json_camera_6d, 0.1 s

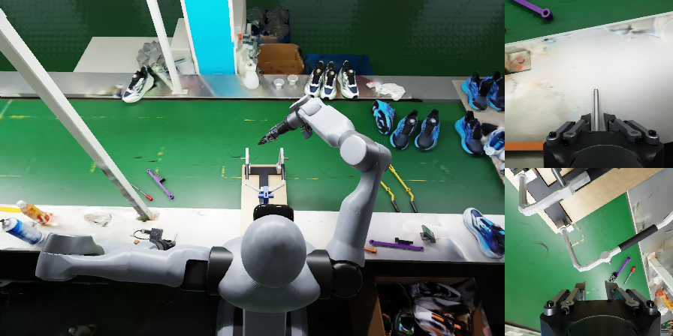R 38 -119 1293, -67 38 64, -39 56 -73, 29. L -377 351 1342, 9 10 99, 98 19 -10, 19. Camera 1330, -1 -54 -84
{"right": {"position": [0.038, -0.119, 1.293], "rotation": [0.635, 0.739, 0.225, -0.391, 0.558, -0.732], "gripper": 0.029}, "left": {"position": [-0.377, 0.351, 1.342], "rotation": [0.194, -0.978, 0.078, 0.977, 0.185, -0.103], "gripper": 0.019}}

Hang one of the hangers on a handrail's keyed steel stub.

{"right": {"position": [0.038, -0.119, 1.293], "rotation": [0.634, 0.740, 0.225, -0.392, 0.559, -0.731], "gripper": 0.029}, "left": {"position": [-0.378, 0.352, 1.343], "rotation": [0.196, -0.977, 0.079, 0.977, 0.187, -0.102], "gripper": 0.019}}
